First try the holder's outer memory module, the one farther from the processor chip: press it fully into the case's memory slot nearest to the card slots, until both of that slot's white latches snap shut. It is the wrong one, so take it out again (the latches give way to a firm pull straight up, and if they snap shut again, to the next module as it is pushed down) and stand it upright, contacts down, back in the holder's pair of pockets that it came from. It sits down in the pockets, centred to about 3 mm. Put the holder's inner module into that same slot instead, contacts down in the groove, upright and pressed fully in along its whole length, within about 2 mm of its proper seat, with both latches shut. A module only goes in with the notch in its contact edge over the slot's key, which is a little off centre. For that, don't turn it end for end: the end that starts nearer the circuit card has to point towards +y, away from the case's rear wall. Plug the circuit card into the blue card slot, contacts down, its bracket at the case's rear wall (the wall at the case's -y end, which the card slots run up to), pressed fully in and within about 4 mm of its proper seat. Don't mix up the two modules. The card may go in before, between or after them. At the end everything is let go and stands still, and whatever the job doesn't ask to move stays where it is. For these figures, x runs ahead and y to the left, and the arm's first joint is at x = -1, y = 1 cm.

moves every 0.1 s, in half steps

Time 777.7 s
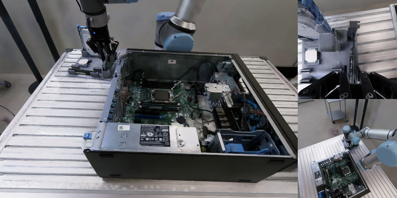C546 R455598408502599514599500483027

R501510502
R501510502
R501510502
R501510502
R501510502
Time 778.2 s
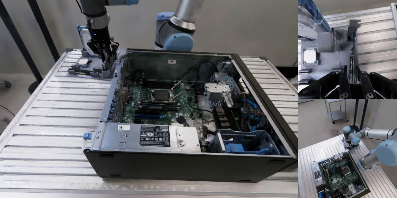C546 R455600409502599514599500483027

R500508500
R500508500
R500508500
R501508502
R501508502
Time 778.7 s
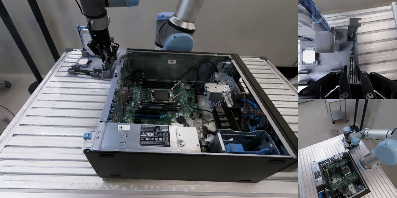C546 R456601409502599514599500483027

R501508502
R501508502
R500506500
R500504500
hold
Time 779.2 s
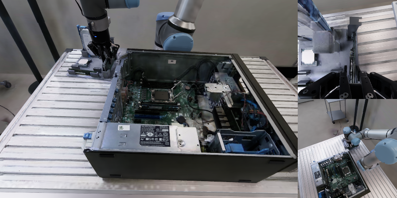C546 R456602409502599514599500483027

hold
hold
R500502500500498500473
R500502500500498500473
R500500500500498500473
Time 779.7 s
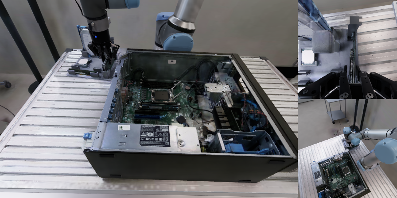C546 R456602409502599514599500484021

hold
R500500500500500500485
R500500500500500500487
R500500500500500500487
R500500500500500500487
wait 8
R500490500
R500480500
R500458500
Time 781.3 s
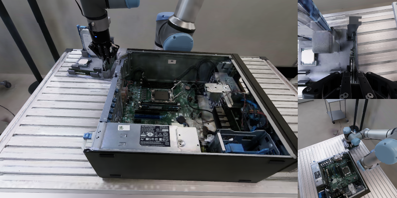C546 R456602409502599514599500484013

R500440500
R500414500
R500392500
R497368499
R497350499
